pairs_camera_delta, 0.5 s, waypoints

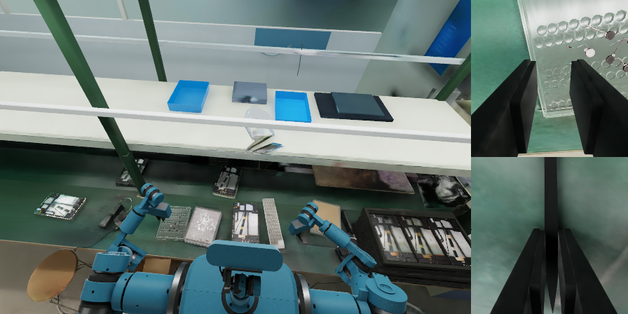R 366 447 1277, -2 68 74, 93 -25 26, 7. L -424 351 1247, -2 68 74, 98 17 -13, 20. Camera 1252, 2 -67 -74

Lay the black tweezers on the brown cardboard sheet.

R: position x=+3 y=-43 z=-46 rotation rx=-0.1 ry=-0.2 rz=-0.1 grip=-5 | L: position x=+2 y=+0 z=+1 rotation rx=-0.1 ry=+0.1 rz=-0.1 grip=-1
